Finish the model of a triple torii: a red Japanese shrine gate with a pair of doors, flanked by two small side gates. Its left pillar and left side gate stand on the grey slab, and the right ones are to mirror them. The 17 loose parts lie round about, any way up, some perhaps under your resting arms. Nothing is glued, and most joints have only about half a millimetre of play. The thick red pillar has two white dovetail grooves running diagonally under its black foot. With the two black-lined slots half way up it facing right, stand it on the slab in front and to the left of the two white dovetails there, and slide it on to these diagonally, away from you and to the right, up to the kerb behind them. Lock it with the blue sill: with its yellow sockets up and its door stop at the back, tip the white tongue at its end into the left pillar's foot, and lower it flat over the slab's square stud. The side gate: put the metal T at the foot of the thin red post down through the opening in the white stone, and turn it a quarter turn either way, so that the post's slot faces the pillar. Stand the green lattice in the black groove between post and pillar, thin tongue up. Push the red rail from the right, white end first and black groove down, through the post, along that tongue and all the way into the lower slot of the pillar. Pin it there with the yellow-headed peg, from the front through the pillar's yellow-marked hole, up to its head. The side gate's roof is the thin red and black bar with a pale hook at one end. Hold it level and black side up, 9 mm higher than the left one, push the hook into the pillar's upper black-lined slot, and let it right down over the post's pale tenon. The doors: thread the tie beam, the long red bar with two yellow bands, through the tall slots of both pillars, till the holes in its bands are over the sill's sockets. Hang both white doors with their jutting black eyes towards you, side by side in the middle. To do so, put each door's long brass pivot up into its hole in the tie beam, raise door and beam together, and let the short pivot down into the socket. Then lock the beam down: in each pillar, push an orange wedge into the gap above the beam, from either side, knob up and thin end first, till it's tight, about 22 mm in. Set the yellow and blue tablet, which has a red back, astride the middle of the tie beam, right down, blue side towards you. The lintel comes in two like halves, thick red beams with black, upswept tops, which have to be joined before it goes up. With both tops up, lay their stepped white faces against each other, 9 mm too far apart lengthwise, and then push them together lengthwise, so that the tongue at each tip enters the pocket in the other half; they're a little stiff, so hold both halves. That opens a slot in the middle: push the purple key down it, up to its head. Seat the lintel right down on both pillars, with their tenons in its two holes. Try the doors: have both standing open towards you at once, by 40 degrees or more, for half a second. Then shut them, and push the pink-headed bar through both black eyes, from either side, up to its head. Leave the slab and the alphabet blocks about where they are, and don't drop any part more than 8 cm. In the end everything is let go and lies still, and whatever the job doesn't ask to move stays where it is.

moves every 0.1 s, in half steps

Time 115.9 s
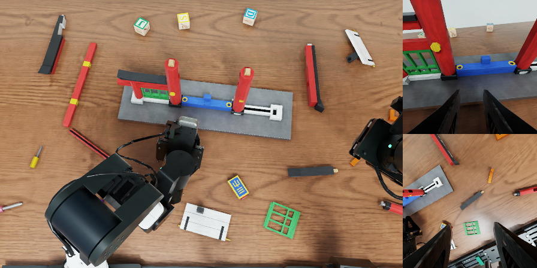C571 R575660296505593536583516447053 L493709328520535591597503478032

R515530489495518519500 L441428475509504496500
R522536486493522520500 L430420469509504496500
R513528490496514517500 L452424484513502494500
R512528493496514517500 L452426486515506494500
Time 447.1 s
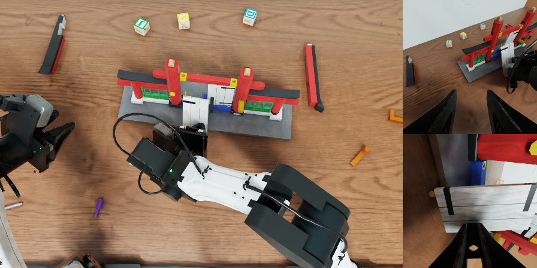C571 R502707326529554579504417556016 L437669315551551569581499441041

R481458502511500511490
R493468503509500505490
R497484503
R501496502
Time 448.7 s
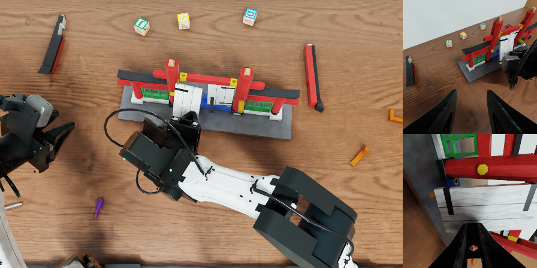C571 R497699330524547585512412545016 L437669315551551569581499441041

R524546511496502486490
R526554511496502485490
R529558512495504483490
R530560509493504483490
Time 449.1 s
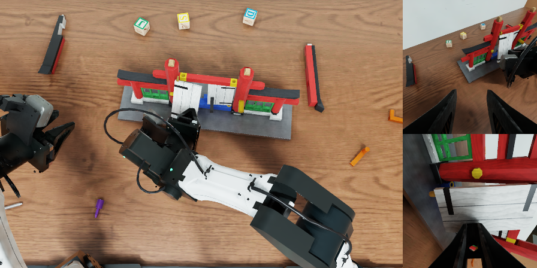C571 R497698331524543587512410541016 L437669315551551569581499441041

R529558507489502485490
R528556505487500486490
R528556505487500486490
R528556503487500486490
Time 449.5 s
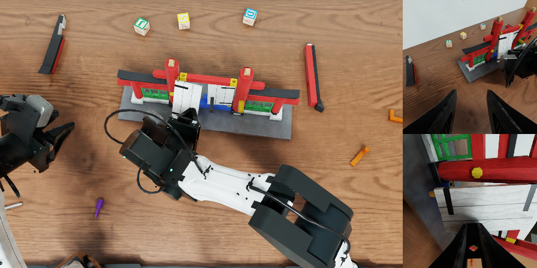C571 R497699332525542587512409541016 L437669315551551569581499441041

R526556504487502486490
R522552501486500488490
R514542498488500492490
R514540498489500494490
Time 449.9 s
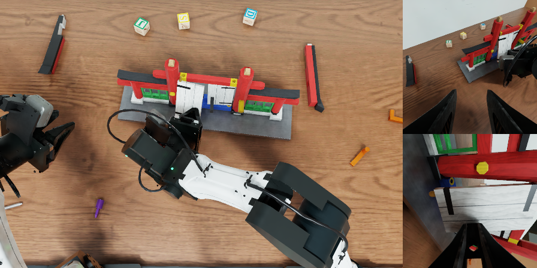C571 R499700332527542587509409541016 L437669315551551569581499441041

R514540498489500494490
R514540498489500494490
R514540498489500494490
R514540498489500494490
R514540498489500494490
R514540498489500494490
R514540498489500494490
R514540498489500494490
R500500500500500500490
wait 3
R500506489493498499490
R498510481488498498490
R497510477487498499490
R491502484494498507490
R486492487498500510490
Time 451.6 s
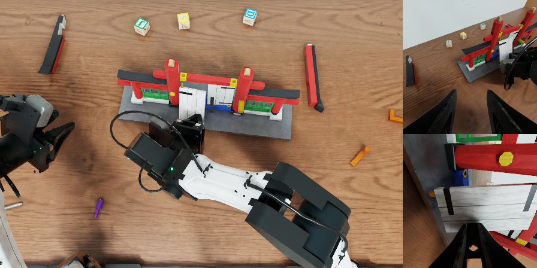C571 R500704330528548583504413549016 L437669315551551569581499441041

R488490483497500508490
R490490481497502508490
R488486483498502510490
R486480487500502511490
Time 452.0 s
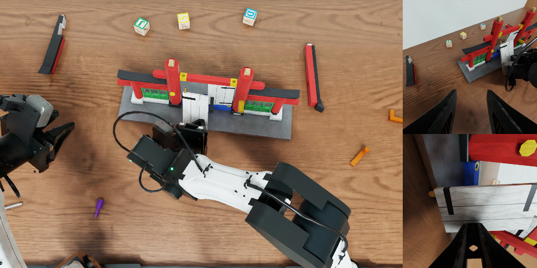C571 R502706327530552580502416554016 L437669315551551569581499441041

R481476491505500511490
R479472496507500512490
R479470496509500511490
R479470496509500511490
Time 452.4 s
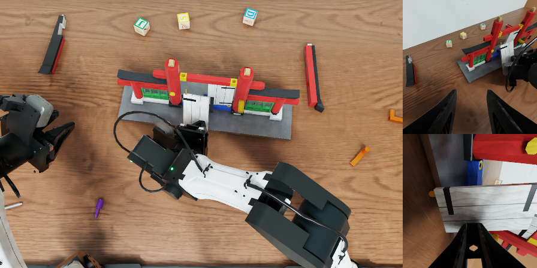C571 R503707327530553579503417555016 L437669315551551569581499441041

R479468496509500511490
R481470497508500509490
R485470500508500508490
R491472504507502506490
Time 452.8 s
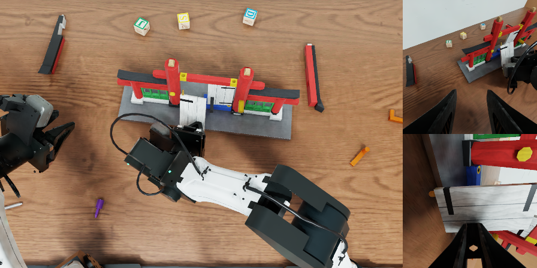C571 R500706326528553580505416554016 L437669315551551569581499441041

R495476504506502504490
R498486501
R502496499
hold
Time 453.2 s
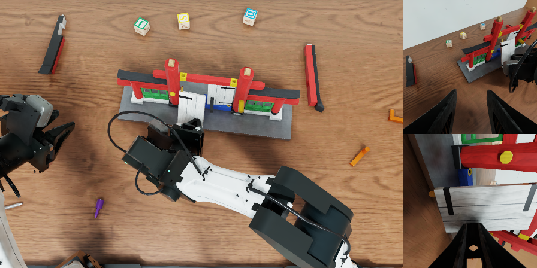C571 R500703327527551581507415552016 L437669315551551569581499441041

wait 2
R500506500
R501512502
R501516502501502497490
R502520504
R503520507504502498490
R506522513503502497490
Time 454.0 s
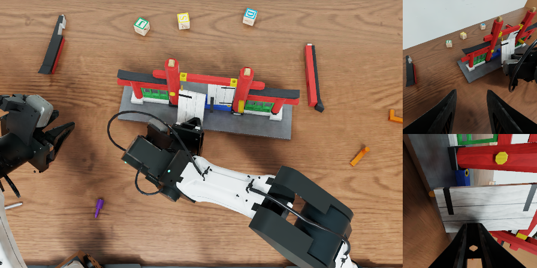C571 R499702327527550582509413549016 L437669315551551569581499441041

R509526511502502495490
R514530513501502491490
R517534514500502489490
R517538510499502487490
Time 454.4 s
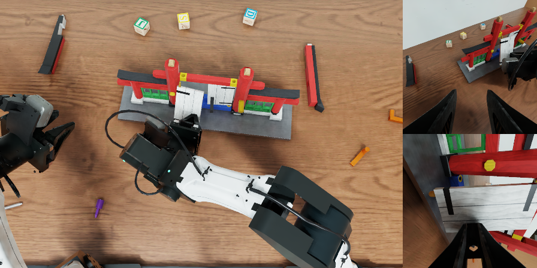C571 R498700329526547584511412546016 L437669315551551569581499441041

R519542505496502486490
R521544504494502485490
R520546502492502486490
R519546503493502488490
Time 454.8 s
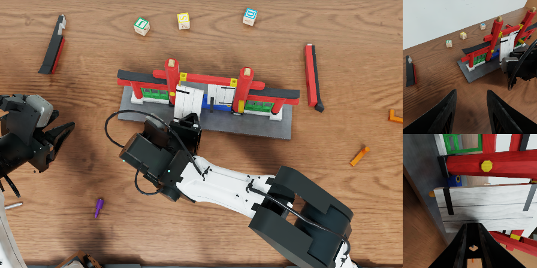C571 R498700329526546585511411545016 L437669315551551569581499441041

R519546503493502488490
R518538501493500490490
R513522501497500493490
R508512499
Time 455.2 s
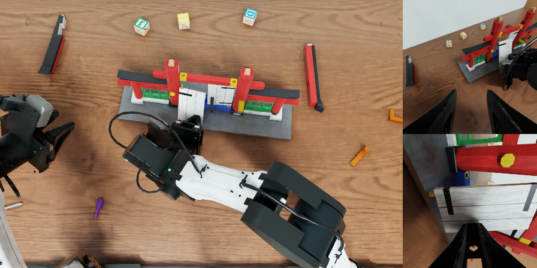C571 R500705330529547584507412547016 L437669315551551569581499441041

R506510498
R506508498
R504504498
hold
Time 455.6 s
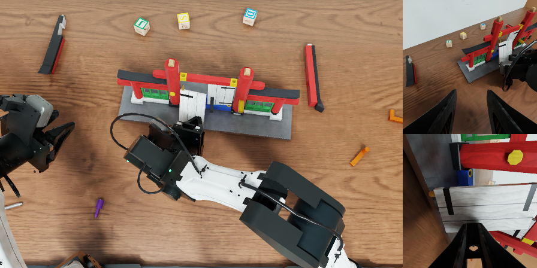C571 R500706329529547583506412547016 L437669315551551569581499441041

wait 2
R502502504
R501502508502500499490
R502502510504500498490
R504502509
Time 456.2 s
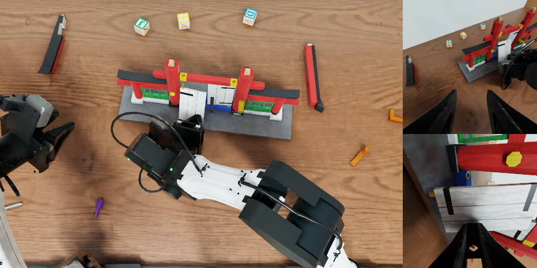C571 R500706331529546584507411546016 L437669315551551569581499441041

R505502511503500497490
R505500511505500496490
R503500507
R503500503
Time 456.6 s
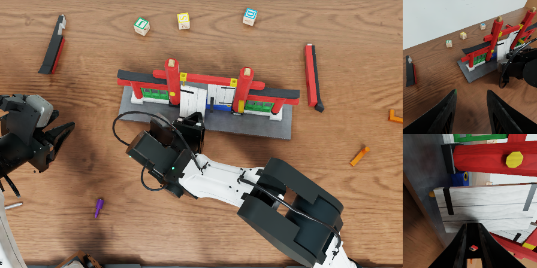C571 R501706332529544585506410544016 L437669315551551569581499441041

hold
hold
hold
R501500502504500500490
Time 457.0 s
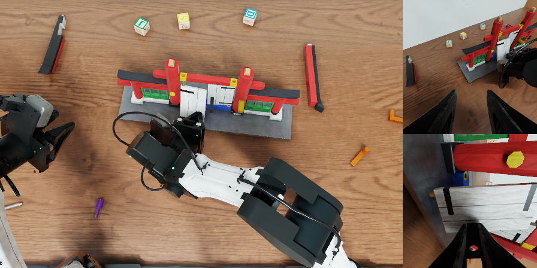C571 R501706332529543585506410544016 L437669315551551569581499441041

R499500503509500501490
R502500506512500497490
R506498508515502494490
R507496510517502493490
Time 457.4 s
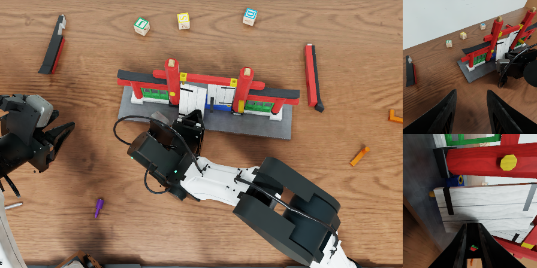C571 R500706334529537588508407536016 L437669315551551569581499441041

R507494512518502490490
R509494511517500488490
R509494511516500487490
R511494511515500485490
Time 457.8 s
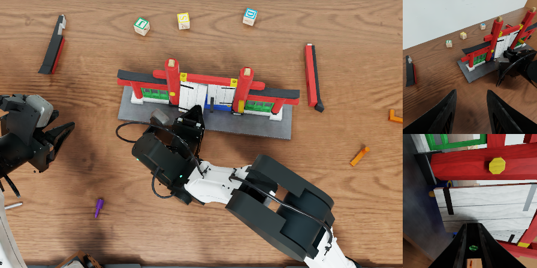C571 R500705337528526592509403524016 L437669315551551569581499441041

R509492511515502485490
R508490509513502484490
R508486508511502485490
R506490504505500487490
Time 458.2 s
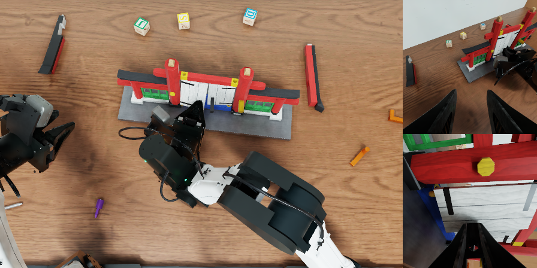C571 R501703339530516594507401514016 L437669315551551569581499441041

R503496501501500487490
R500498500499500492490
hold
R496496502
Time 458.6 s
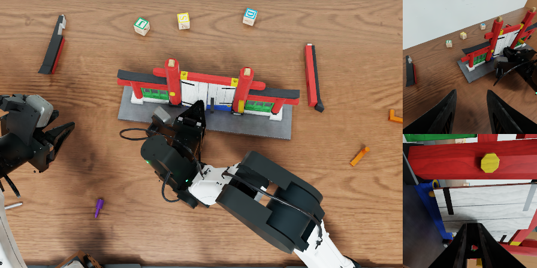C571 R502703339531514594502401515016 L437669315551551569581499441041

R496498502
R496498502
R496498502
R496498502
R496498502
R496498502
R496498502
R496498502
R497498503504500500490
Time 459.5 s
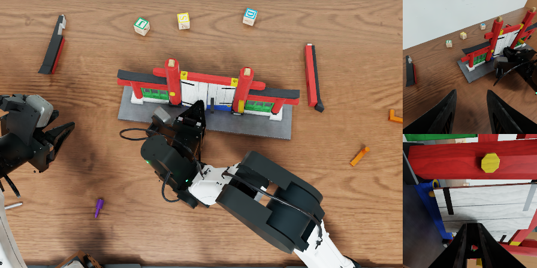C571 R502703339531514594502401514016 L437669315551551569581499441041

R499500507511500500490
R500502511514500496490
R506506508511500491490
R506504508510500487490
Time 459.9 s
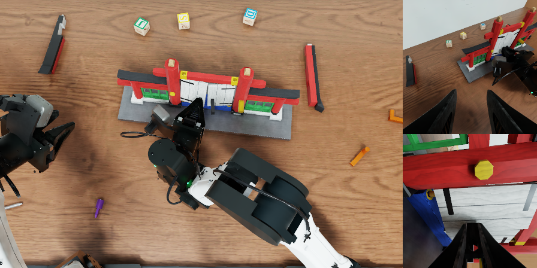C571 R501703340531506595506400504016 L437669315551551569581499441041

R502504510510498487490
R501504508505498487490
R498502505502498488490
R495496504499498494490
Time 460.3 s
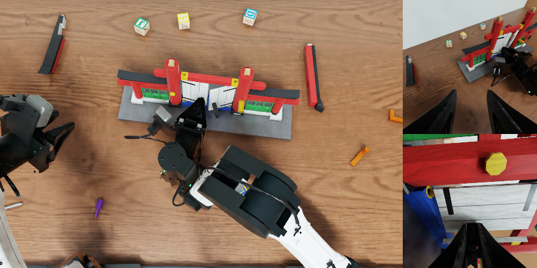C571 R502704341531501595501400501016 L437669315551551569581499441041

R493496505
R493496505
R495496504
R495496504
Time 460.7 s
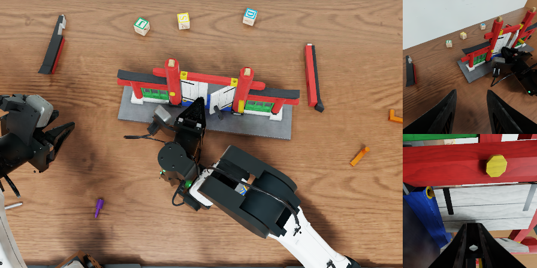C571 R502704341531501595500400501016 L437669315551551569581499441041

R496496502
R496498502
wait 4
R500504500
R502510499
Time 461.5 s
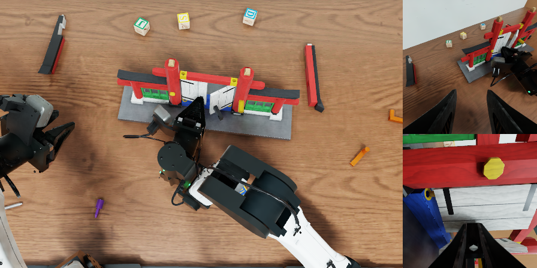C571 R502703341531501595500400501016 L437669315551551569581499441041

R502514499
R502516499
R500510500
R500506500
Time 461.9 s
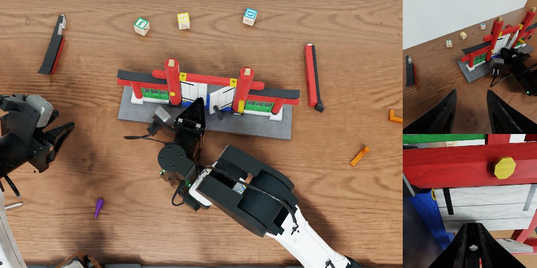C571 R502705341531501595500400501016 L437669315551551569581499441041

R501504497
R501504497
R501506497
R501504497
R501504497
R501504497
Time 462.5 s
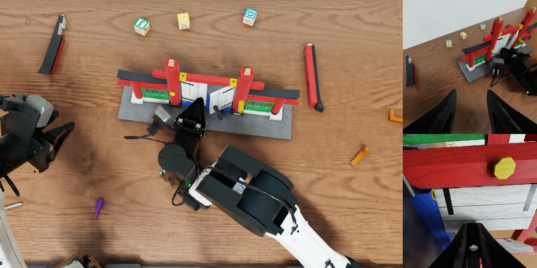C571 R502705341531501595501400501016 L437669315551551569581499441041

R501504497
R501504497
R501504497
R501504497
R501504497
R502504499499500498516
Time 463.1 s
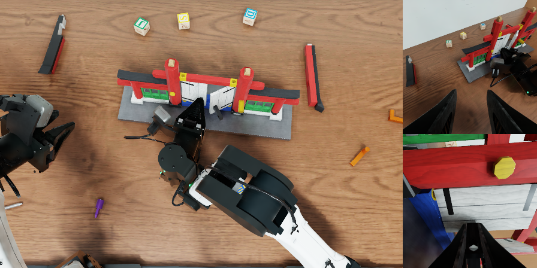C571 R502705341531501595501400501017 L437669315551551569581499441041

R502504499499500498516
R501502497499500498512
R500498500
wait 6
R494496481
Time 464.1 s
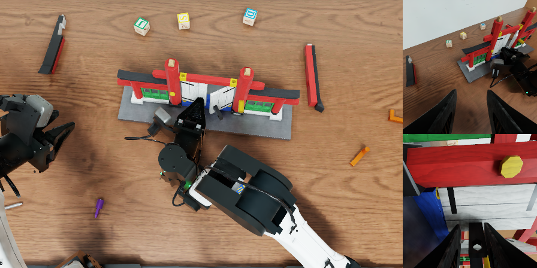C571 R502706341531501595500400501031 L437669315551551569581499441041

R485494461
R488488442
R485478428499500503500
R505460435500502504513
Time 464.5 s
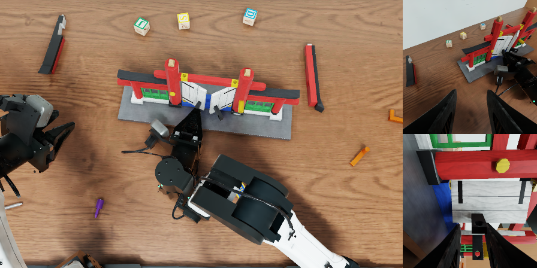C571 R500707333528502596497400503034 L437669315551551569581499441041

R524444444499506509513
R547432456499508513507
R558426462501508522500
R552430469503508527500
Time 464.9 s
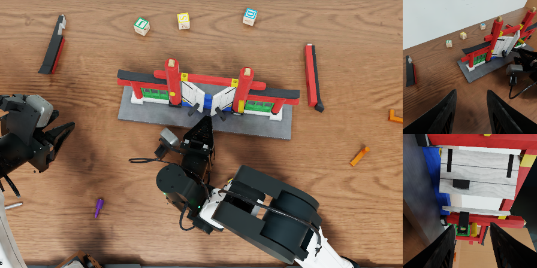C571 R507700326531507595493401510044 L437669315551551569581499441041

R557438471503508532500
R566444472499510533500
R567448474501510537500
R566446476501512548500
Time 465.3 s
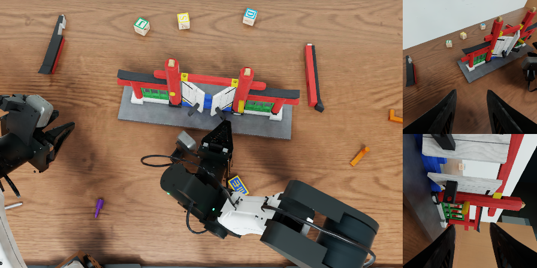C571 R518694321534515593494402518044 L437669315551551569581499441041

R574456479496514547500
R576460480496516552500
R575464483494520557500
R577472482489522555500
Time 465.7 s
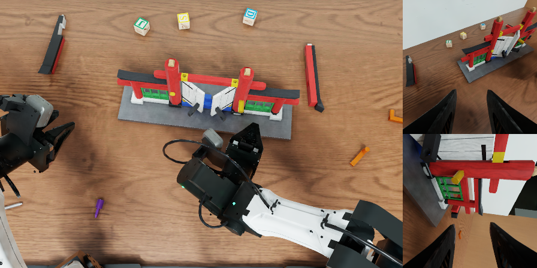C571 R532690317539529587508405529044 L437669315551551569581499441041

R556478489494518548500
R549478492493522551500
R560484487487524545500
R565480490486530549500
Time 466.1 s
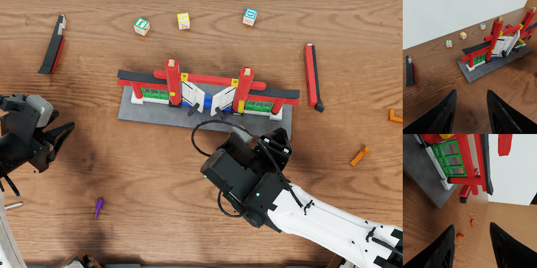C571 R545690313545545577527411537044 L437669315551551569581499441041

R554472494491532554500
R549474497491532554500
R547480497489534550500
R545482498488534549500
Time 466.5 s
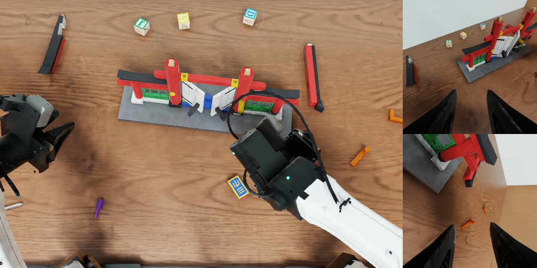C571 R557689311548562562551423539044 L437669315551551569581499441041

R543484499490534548500
R541484500491534545500
R539484501492536543500
R538486501492536543500
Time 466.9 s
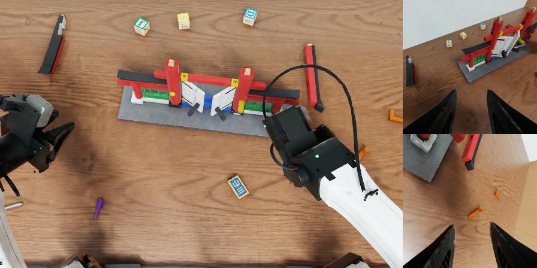C571 R566689310546576545571438533044 L437669315551551569581499441041

R536488502493536540500
R536492502491538539500
R534496503490538537500
R533500506490540537500
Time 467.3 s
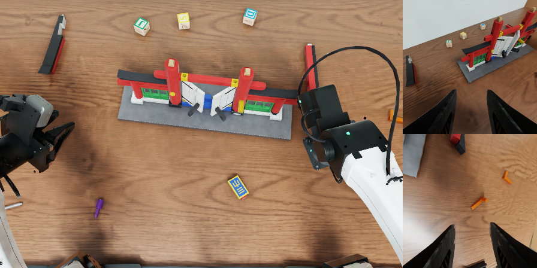C571 R575690309540587529586453519044 L437669315551551569581499441041

R533502506491540534500
R533502506493540534500
R531502506492540532500
R532500508492542532500
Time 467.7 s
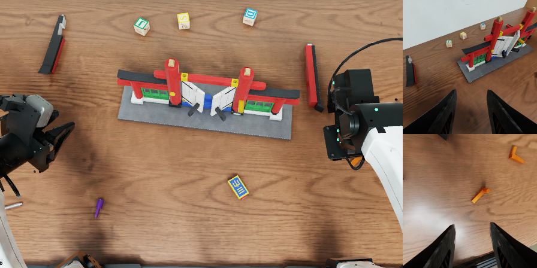C571 R582692309531594514595468502044 L437669315551551569581499441041

R531502511492542532500
R531504511494544531500
R529504512493544529500
R528504514493544529500
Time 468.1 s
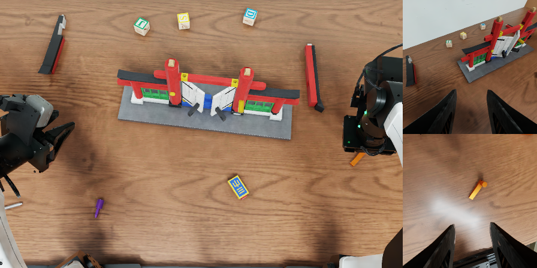C571 R589695309519598500596481481044 L437669315551551569581499441041

R529506516492546527500
R531508517494546527500
R531508517493546525500
R529510518493548525500
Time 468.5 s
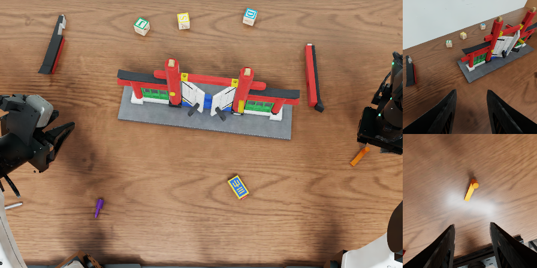C571 R596698310506599489591490460044 L437669315551551569581499441041

R530512520493548525500
R527518521492546523500
R523518523493540520500
R516516522494534516500
